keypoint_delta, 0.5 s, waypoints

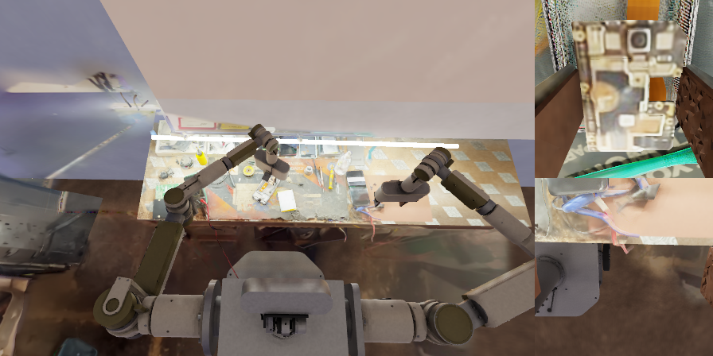R 434 1121 336, 2 100 1, 100 -2 1, 84. L 2 1284 505, -1 100 0, -86 -1 52, 45. Camera 1314, -1 93 36, 100 1 0

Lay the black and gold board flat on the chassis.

R500500500 L500504499510501496491501507
